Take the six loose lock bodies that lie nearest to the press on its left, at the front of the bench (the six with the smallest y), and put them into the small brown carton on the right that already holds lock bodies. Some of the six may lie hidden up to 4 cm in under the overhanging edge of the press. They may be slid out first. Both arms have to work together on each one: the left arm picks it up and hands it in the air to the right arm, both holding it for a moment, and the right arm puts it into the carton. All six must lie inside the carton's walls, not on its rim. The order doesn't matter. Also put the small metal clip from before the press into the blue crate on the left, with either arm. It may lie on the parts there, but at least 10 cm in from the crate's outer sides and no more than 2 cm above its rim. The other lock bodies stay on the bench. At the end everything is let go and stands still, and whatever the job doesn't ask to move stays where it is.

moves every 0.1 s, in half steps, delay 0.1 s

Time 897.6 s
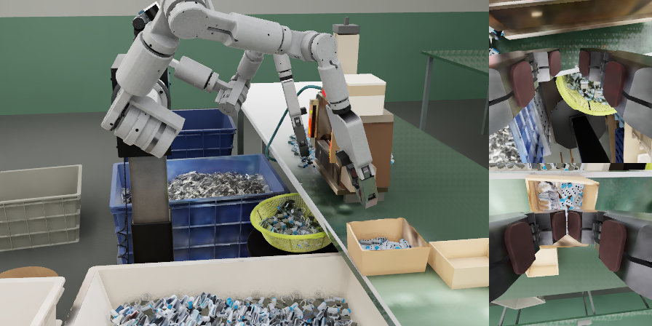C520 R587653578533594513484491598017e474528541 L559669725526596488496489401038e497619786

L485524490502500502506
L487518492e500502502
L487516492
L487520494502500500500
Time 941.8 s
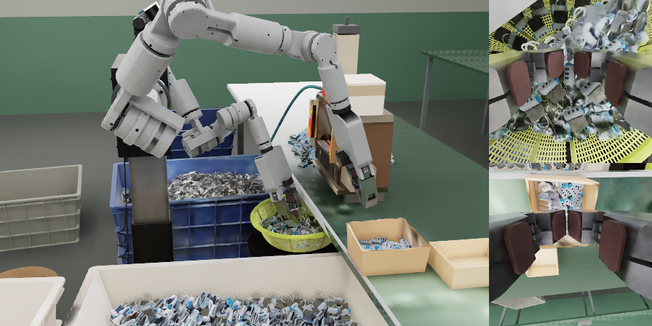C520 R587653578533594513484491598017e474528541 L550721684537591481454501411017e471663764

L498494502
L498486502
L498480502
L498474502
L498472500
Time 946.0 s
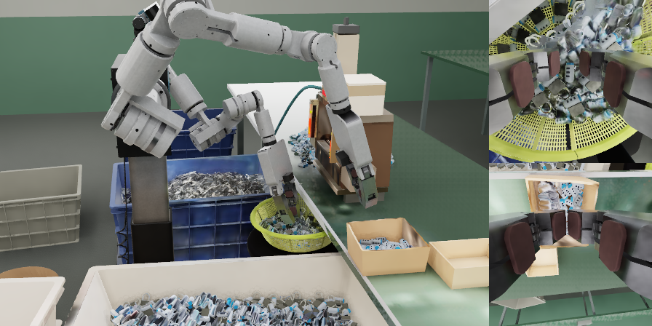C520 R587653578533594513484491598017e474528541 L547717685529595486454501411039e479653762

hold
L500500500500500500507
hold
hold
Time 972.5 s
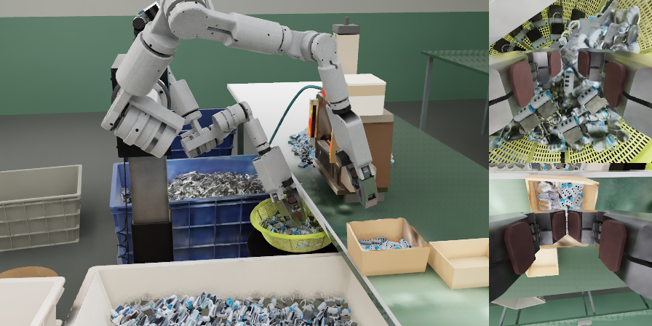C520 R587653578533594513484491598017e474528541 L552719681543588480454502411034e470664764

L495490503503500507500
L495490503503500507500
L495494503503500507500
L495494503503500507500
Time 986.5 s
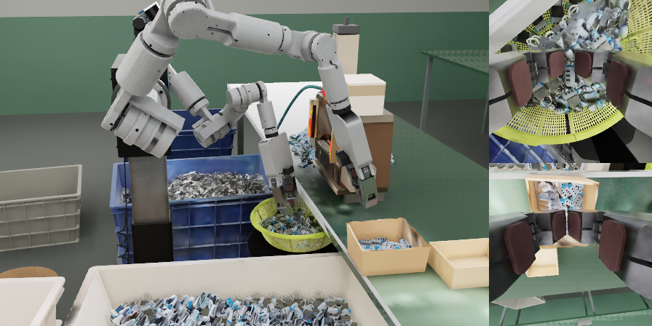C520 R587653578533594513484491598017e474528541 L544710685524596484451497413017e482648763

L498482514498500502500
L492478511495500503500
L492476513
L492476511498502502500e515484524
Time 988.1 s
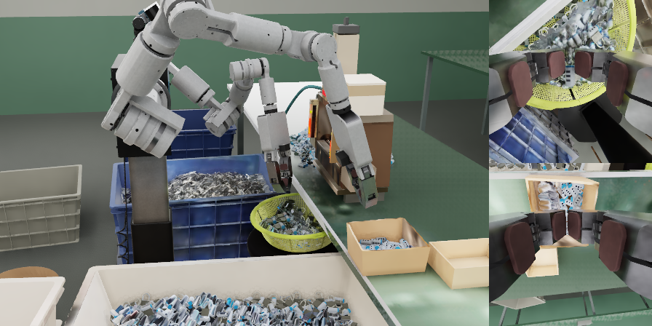C520 R587653578533594513484491598017e474528541 L539693695517596476449488415017e490639777

L503478519
L503488510
L508492511500496500500
L514490518500492500500e509480520
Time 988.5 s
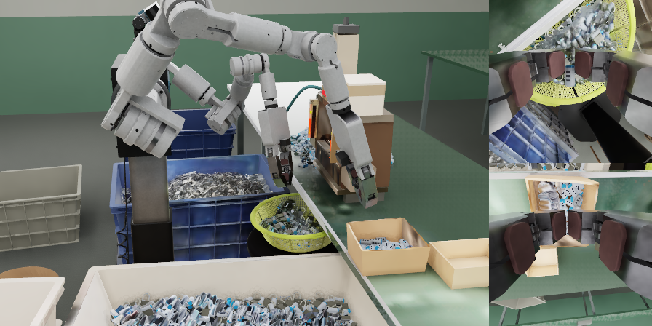C520 R587653578533594513484491598017e474528541 L540689698517595476451487414017e491636780

L517488521500490500500e511476522
L521488523502492500500
L519488519500492500500
L510492512500494500500
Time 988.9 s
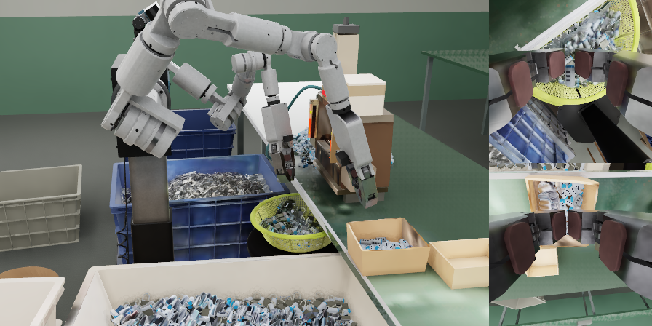C520 R587653578533594513484491598017e474528541 L543687701519595477456487411017e493633783

L510494514500494500500
L518492517500492500500
L519492519502490500500e506482511
L519492519500490500500e506482511
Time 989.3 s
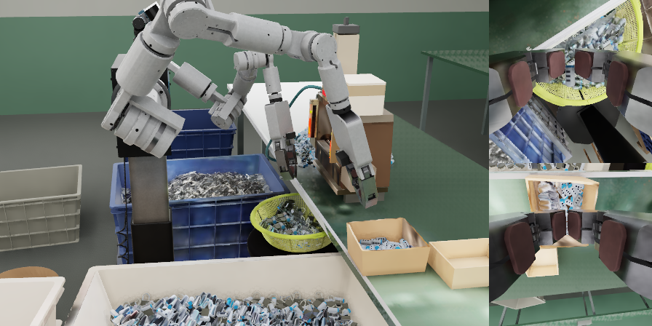C520 R587653578533594513484491598017e474528541 L546685704520595478461487409017e493632784

L521492521500490500500
L512496514502494500500
L510492512500494500500
L516490516500490500500
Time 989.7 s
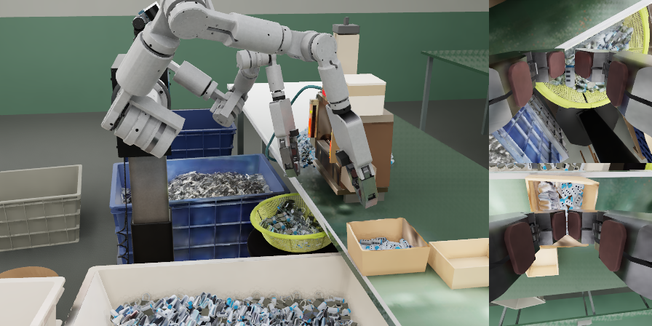C520 R587653578533594513484491598017e474528541 L549684708521596479466487407017e494629786

L519490519500490500500
L517490519500490500500
L517490519500490500500
L512494512
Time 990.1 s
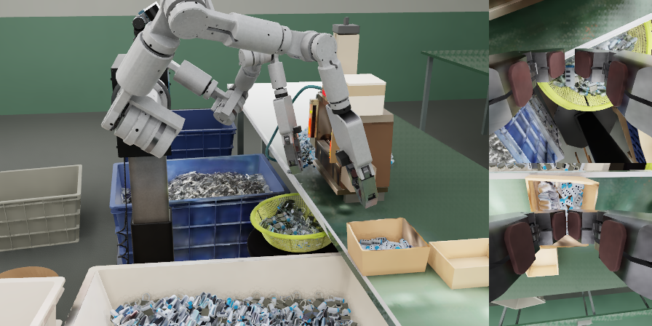C520 R587653578533594513484491598017e474528541 L553682712522596481473487404017e495628787

L512494514500494502500
L514492518500490502500
L516490518500490500500
L514492514500492500500
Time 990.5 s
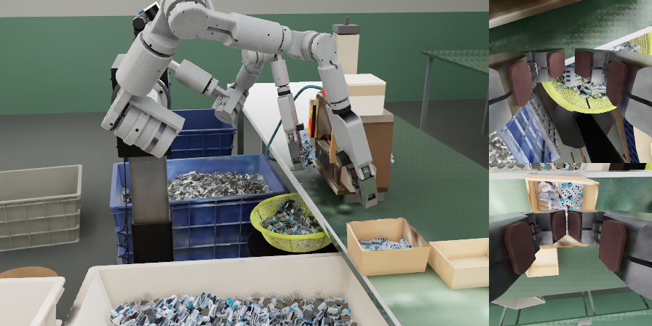C520 R587653578533594513484491598017e474528541 L556680715523596482479487403017e495626787

L512492514500494500500
L510492514500494500500
L509494509
L507496509500496500500
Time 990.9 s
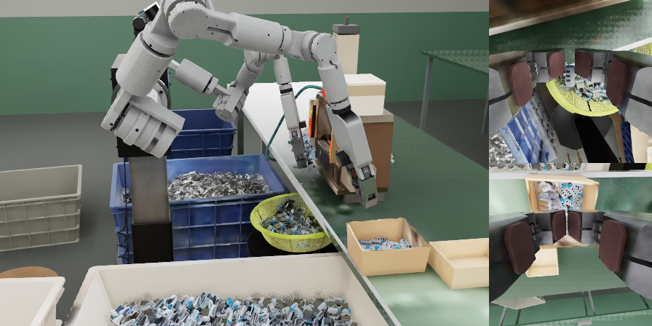C520 R587653578533594513484491598017e474528541 L558679718523596483484487402017e495625788

L507494509500494500500
L507494509
L507496507500496500500
L507496507
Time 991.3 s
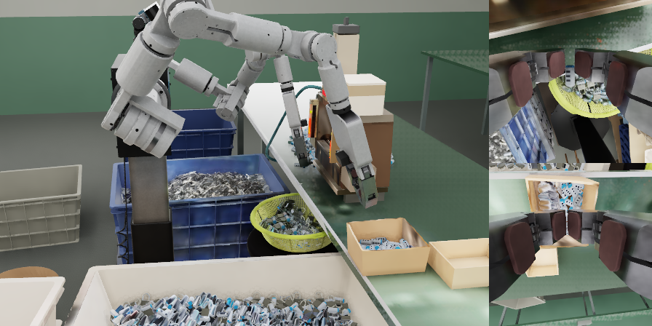C520 R587653578533594513484491598017e474528541 L560678719524596484487487402017e496624788

L505496507500496500500e502492512
L503496507e503492510
L505496507
L503498505500498500500
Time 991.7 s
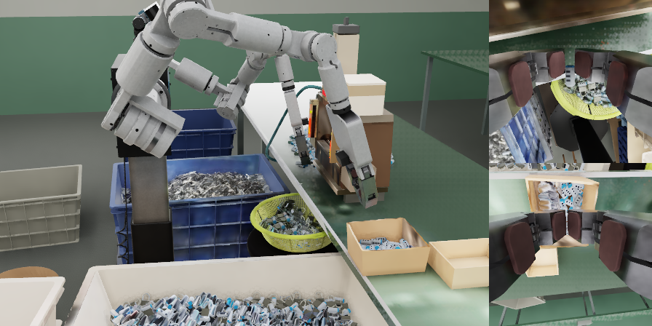C520 R587653578533594513484491598017e474528541 L561677721524596485490487401017e496622789

L503498505
L503498505500498500500
L503498505
L503498505500498500500
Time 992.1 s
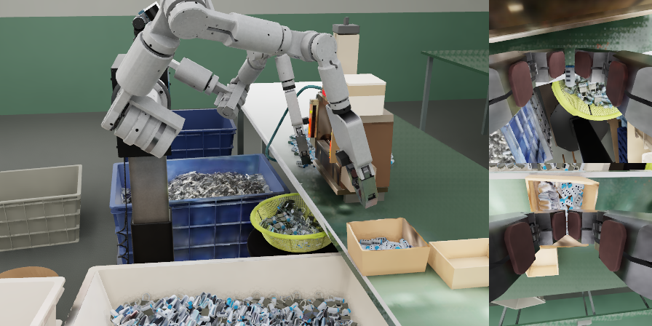C520 R587653578533594513484491598017e474528541 L562676722525596485491487401017e496622790

L501498504
L502498502500498500500
L504498503
L504498503498498500500
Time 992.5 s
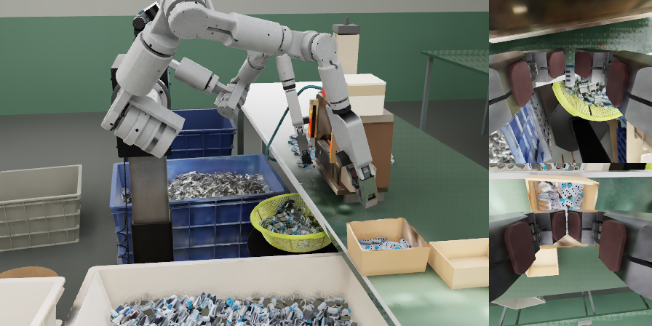C520 R587653578533594513484491598017e474528541 L562676723525596485492487401017e496622790

L503498505
L501498504500498500500
L501498504
L502498502
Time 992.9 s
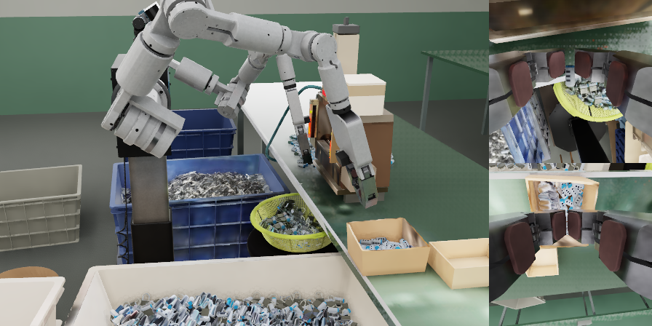C520 R587653578533594513484491598017e474528541 L563676724525596485494487401017e496622790

hold
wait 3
R502500500500500500536
R500500500500500500536
R500500500500500500511
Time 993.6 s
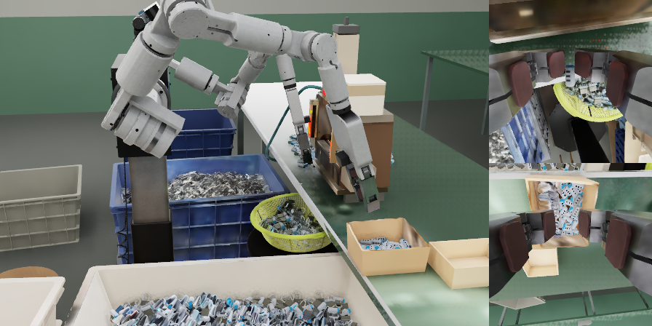C520 R587653578533594513484491598048e474528541 L563676724525596485494487401017e496622790

hold
hold
hold
hold
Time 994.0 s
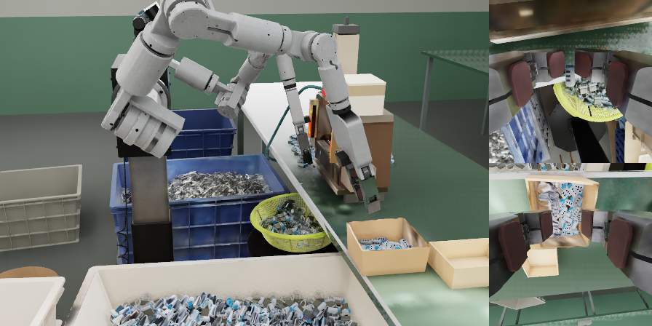C520 R587653578533594513484491598051e474528541 L563676724525596485494487401017e496622790

hold
hold
hold
hold
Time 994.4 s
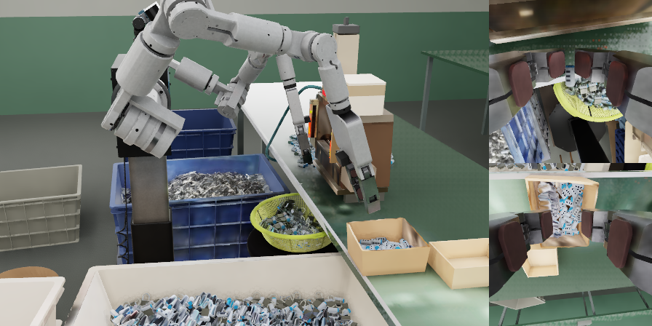C520 R587653578533594513484491598052e474528541 L563676724525596485494487401017e496622790

hold
hold
hold
hold
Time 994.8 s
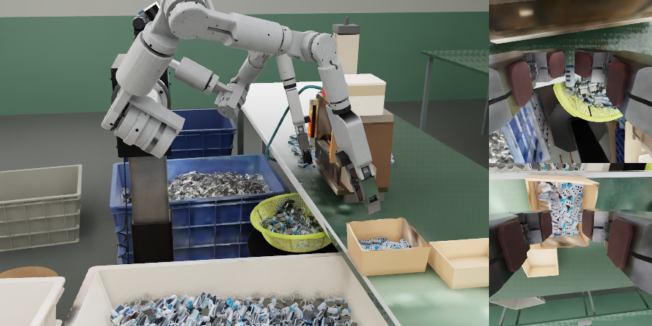C520 R587653578533594513484491598053e474528541 L563676724525596485494486401017e496622790

hold
hold
hold
hold
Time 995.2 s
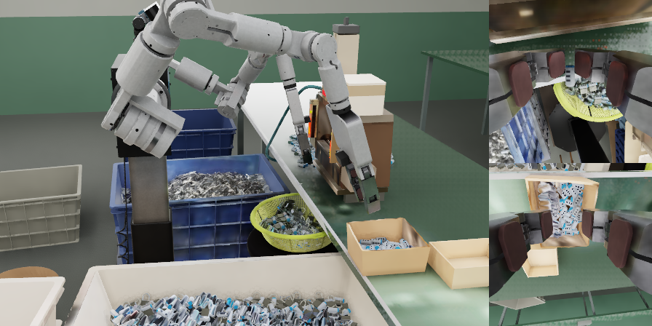C520 R587653578533594513484491598051e474528541 L563676724525596485494486401017e496622790

hold
hold
hold
hold
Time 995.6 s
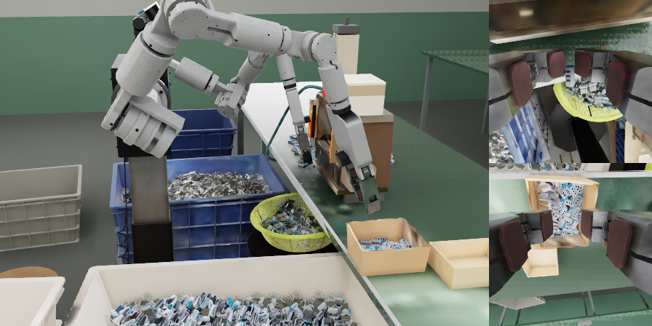C520 R587653578533594513484491598052e474528541 L563676724525596485494486401017e496622790

hold
hold
hold
hold
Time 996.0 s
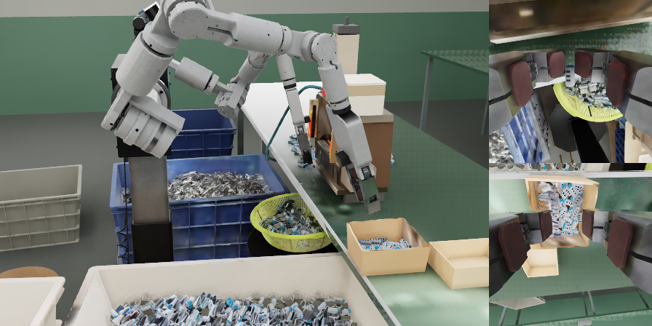C520 R587653578533594513484491598053e474528541 L563676724525596485494486401017e496622790

hold
R496506512502498500500e502502500
R491524547506492503500e516508502
R482548592513484508500e537518507
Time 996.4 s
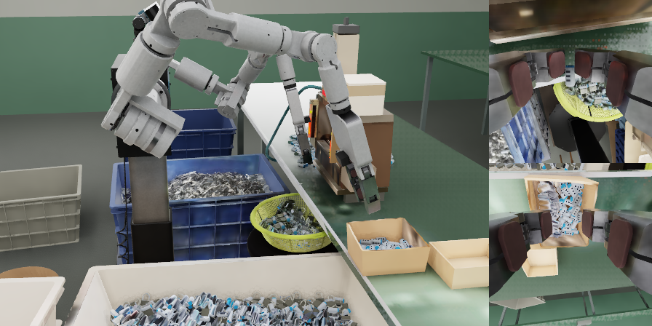C520 R586653580532594515483491598052e476529541 L563676724525596485494486401017e496622790

R466568635520476513500e557530512
R453580667526470516500e570542516
R439582693532468517500e580554518
R424580717538468518500e586568521
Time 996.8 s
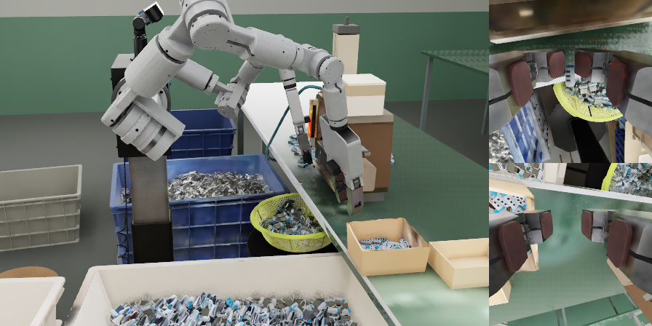C520 R578668612518592535466472590051e487536543 L563676724525596485494486401017e496622790

R410570729544468519500e590582521
R403552734548472517500e588596523
R406534729552480518500e582606522
R412514716552486518500e576616521
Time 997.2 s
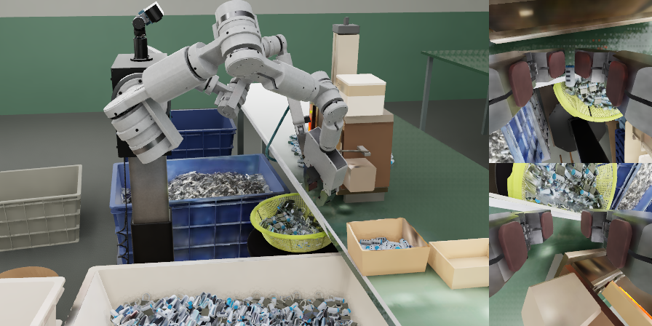C520 R560680661497575566453440565052e505554548 L563676724525596485494486401017e496622790

R429498696552494516500e564624519
R446486674551502513500e550624517
R464484648544508515500e538626516
R484482623540514514500e528624514
